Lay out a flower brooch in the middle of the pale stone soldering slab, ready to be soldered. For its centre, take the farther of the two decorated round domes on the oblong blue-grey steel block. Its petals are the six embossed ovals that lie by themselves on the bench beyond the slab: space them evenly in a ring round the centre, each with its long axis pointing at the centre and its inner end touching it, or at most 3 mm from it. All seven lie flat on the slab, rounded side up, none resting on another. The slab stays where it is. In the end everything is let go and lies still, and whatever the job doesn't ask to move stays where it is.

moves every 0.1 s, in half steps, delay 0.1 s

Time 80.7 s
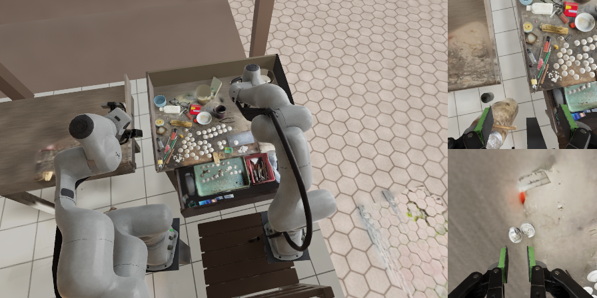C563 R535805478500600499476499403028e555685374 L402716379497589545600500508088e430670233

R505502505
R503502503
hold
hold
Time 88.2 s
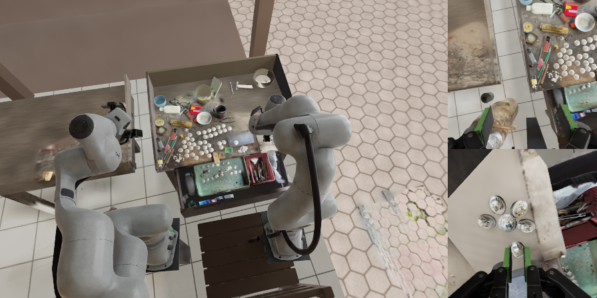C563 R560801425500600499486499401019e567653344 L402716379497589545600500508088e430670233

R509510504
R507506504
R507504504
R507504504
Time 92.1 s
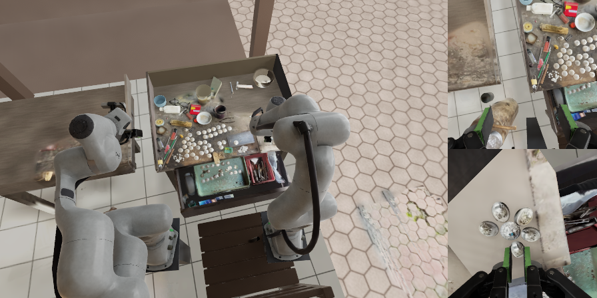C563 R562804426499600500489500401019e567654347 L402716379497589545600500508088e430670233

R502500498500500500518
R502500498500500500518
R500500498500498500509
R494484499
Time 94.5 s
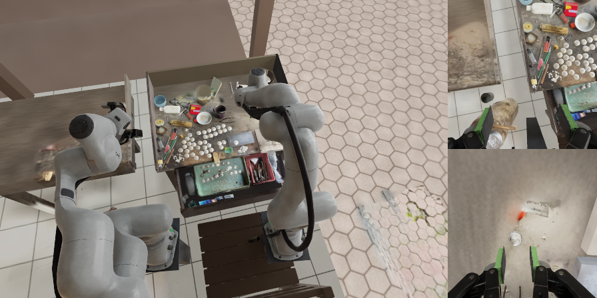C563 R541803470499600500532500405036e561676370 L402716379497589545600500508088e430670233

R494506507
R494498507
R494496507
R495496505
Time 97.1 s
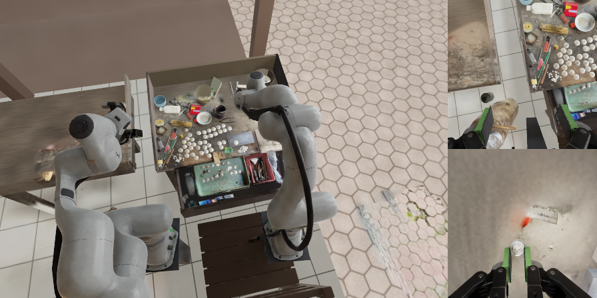C563 R541809471500600500533500406019e560679372 L402716379497589545600500508088e430670233

R500502498498502500481
R500500498498502500481
R500476498
R500450498
R500432498
R499416494
R509422475498514500490
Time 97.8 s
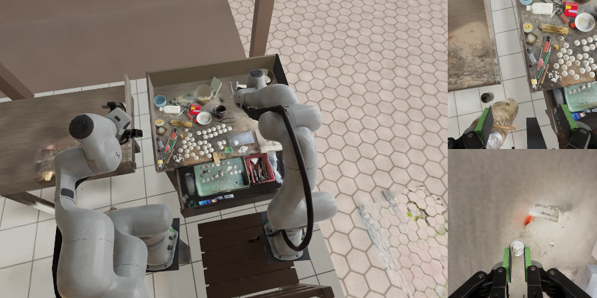C563 R540805472500600500533500406019e561678372 L402716379497589545600500508088e430670233

R519436459498526500490
R544458419498558500490
R568474384498586500490
R587480351498614500490
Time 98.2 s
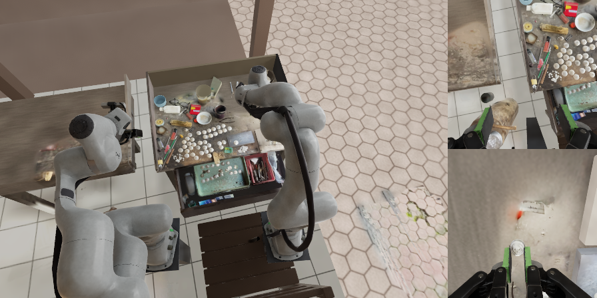C563 R543799469500600500516500401019e562673367 L402716379497589545600500508088e430670233

R594478328500630502490
R584472328501626504490
R573468338503618505490
R550472370503590505490
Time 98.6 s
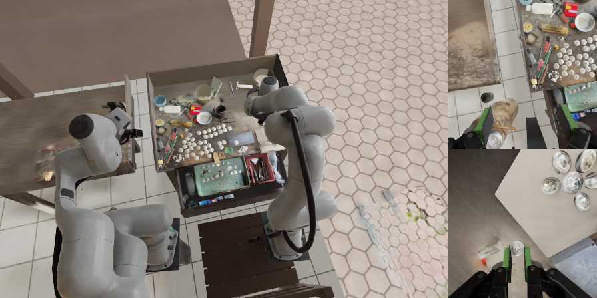C563 R558800450502600499455500411019e563663358 L402716379497589545600500508088e430670233

R533478401503568505490
R511490437503542507490
R502500462503524507490
R496508479503514507490
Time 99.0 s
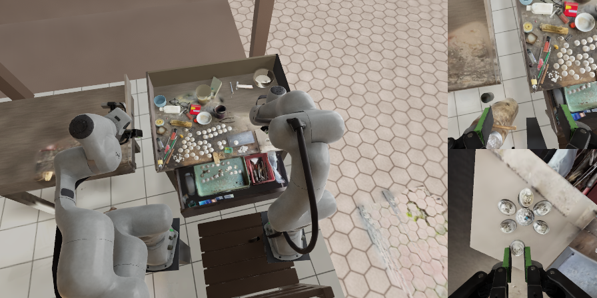C563 R564800437502600499429501429019e565656350 L402716379497589545600500508088e430670233

R495512487503510505490
R494510491501508504490
R495512493502506502490
R495508495502506502490
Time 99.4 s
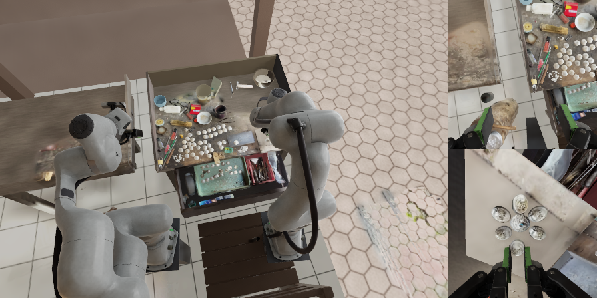C563 R565801435501600499427500431019e565656350 L402716379497589545600500508088e430670233

R493506496502506502490
R493502496501506504490
R493500496501506504490
R493498496501506504490
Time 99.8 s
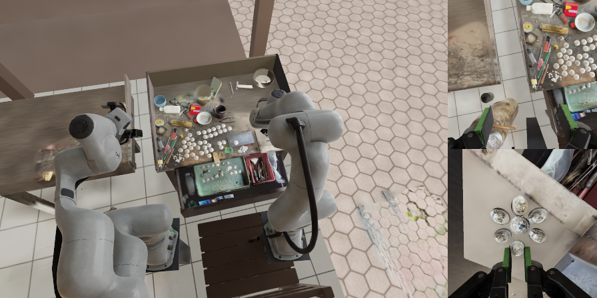C563 R565802435501600499427500431019e565657351 L402716379497589545600500508088e430670233

R495498497
R497498497
hold
hold
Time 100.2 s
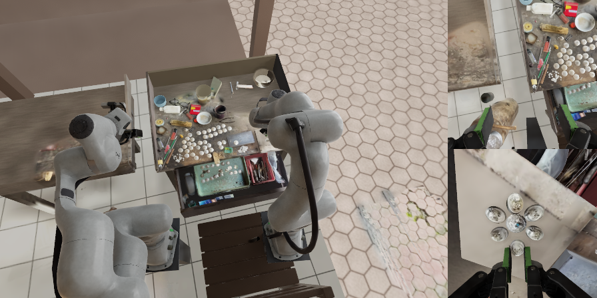C563 R563802435500600499425499433019e564657351 L402716379497589545600500508088e430670233

R502498498
hold
hold
hold
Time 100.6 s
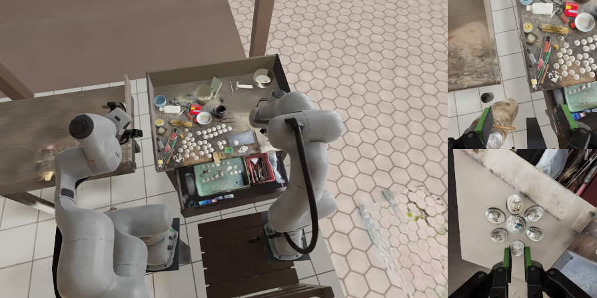C563 R564803435500600499425499434019e564657351 L402716379497589545600500508088e430670233

hold
hold
R501500496e500498498
R504506493500502500490e500500500
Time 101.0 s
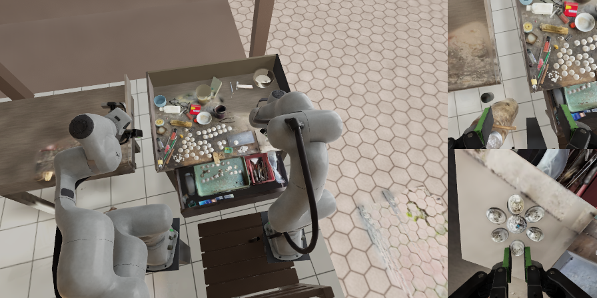C563 R564803435500600500425499433019e564657351 L402716379497589545600500508088e430670233

R506508491e500500500
R504506493e500500500
R503504497
hold
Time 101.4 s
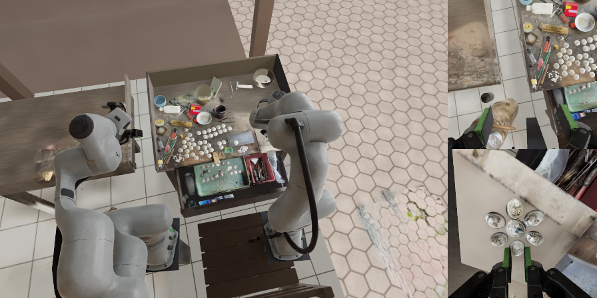C563 R564803434500600499425499434019e564657351 L402716379497589545600500508088e430670233

hold
hold
R500500500500502500517
R500500500500500500517
R500500500500500500517
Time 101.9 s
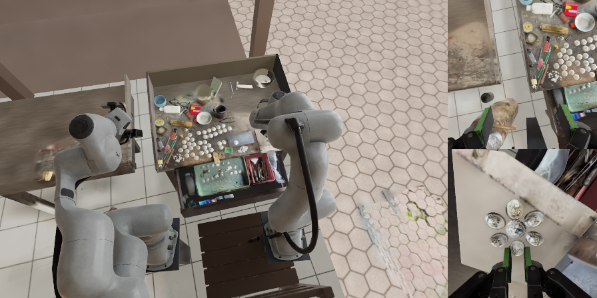C563 R564803434500600500425499434024e564657351 L402716379497589545600500508088e430670233

R500500500500500500508
R497484503
R494468507
R492452509
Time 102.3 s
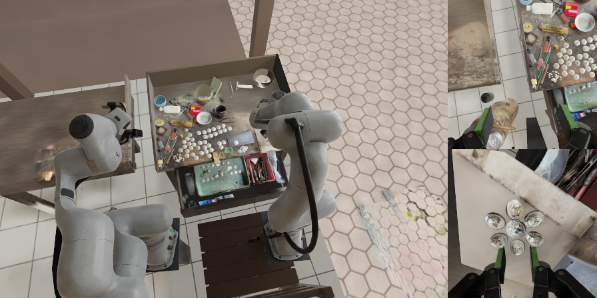C563 R564803434500600500425499434036e564657350 L402716379497589545600500508088e430670233

R490438510
R490432508
R491432506
R495440505
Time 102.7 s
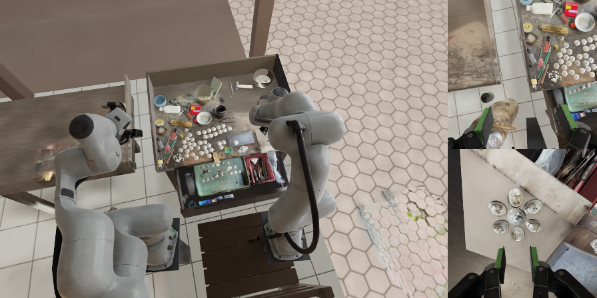C563 R563797436498600501425499433036e564655348 L402716379497589545600500508088e430670233

R497448503
R502460502497504495500
R504468501497504493500
R504478499497504493500
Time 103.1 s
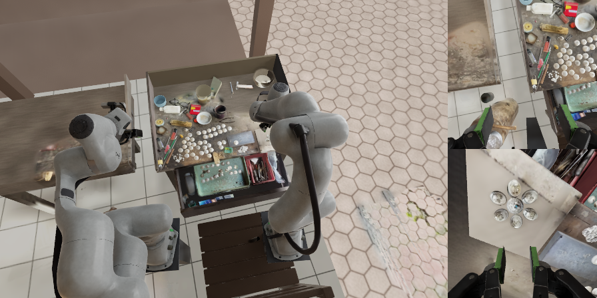C563 R561792437497600501426499433036e565653345 L402716379497589545600500508088e430670233

R505482497497502493500
R507484497497502493500
R507484497497502493500
R509484498497504495500
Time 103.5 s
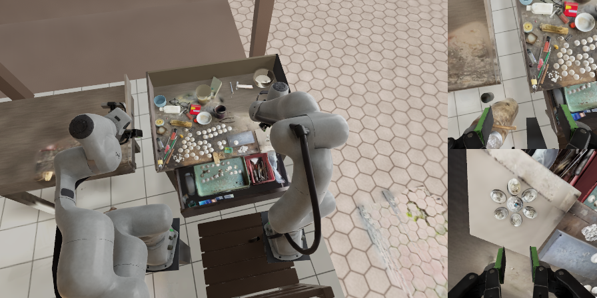C563 R561791437497600501426499433036e565653344 L402716379497589545600500508088e430670233

R507484497497504495500
R507486497
R504488499
R502494498
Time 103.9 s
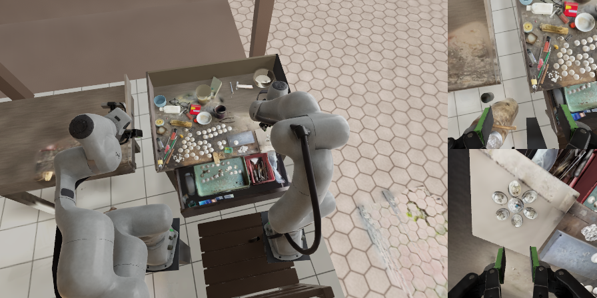C563 R561789437499600500425500434036e565652343 L402716379497589545600500508088e430670233

hold
hold
hold
hold
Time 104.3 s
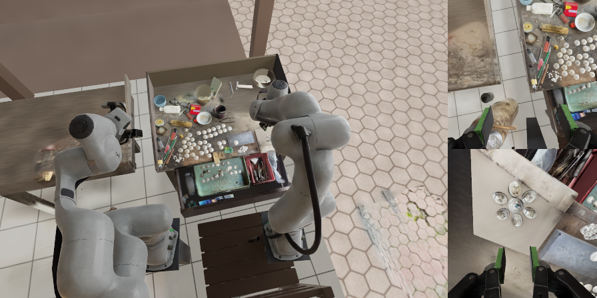C563 R562789437500600500424500434036e566652343 L402716379497589545600500508088e430670233

hold
hold
hold
hold
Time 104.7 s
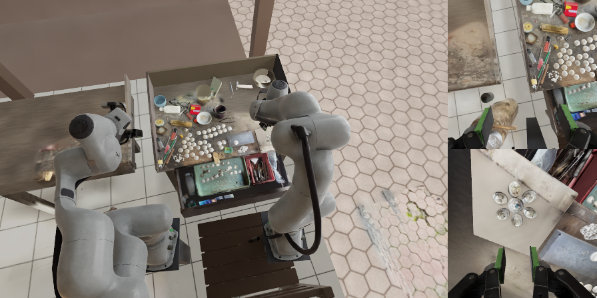C563 R562789437500600500424500434036e566652343 L402716379497589545600500508088e430670233

hold
hold
hold
hold
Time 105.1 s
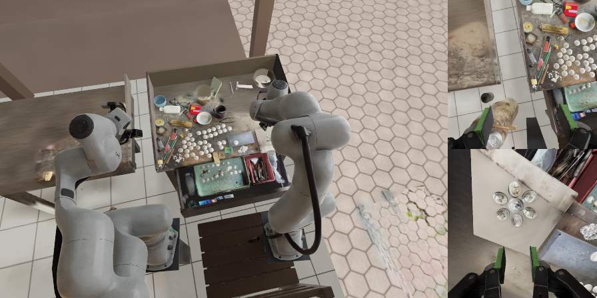C563 R562789437500600500424500435036e566652343 L402716379497589545600500508088e430670233

hold
hold
hold
hold
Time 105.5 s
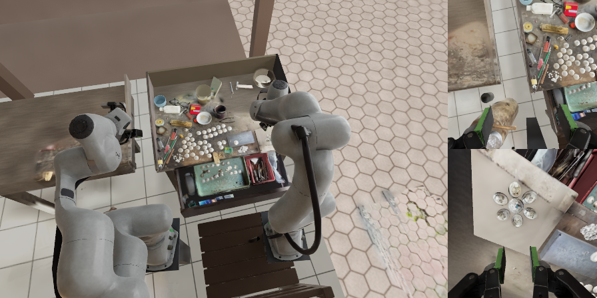C563 R562789437500600500424500435036e566652343 L402716379497589545600500508088e430670233

done
